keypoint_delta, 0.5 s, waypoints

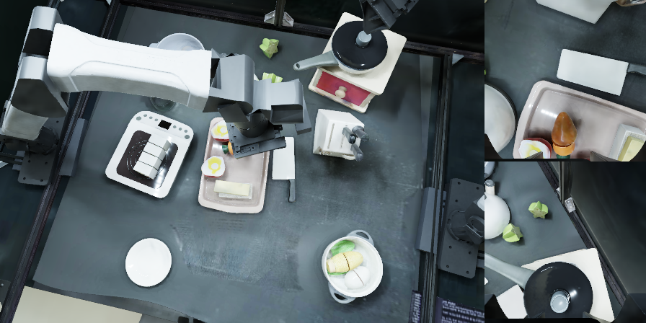R 243 501 388, -28 92 27, 66 -2 75, 44. L -13 633 199, 20 98 5, 20 1 -98, 55. Camera 712, -1 97 24, 100 1 0

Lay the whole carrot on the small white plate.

R496530502504503489510504496 L502540506485500495506501489
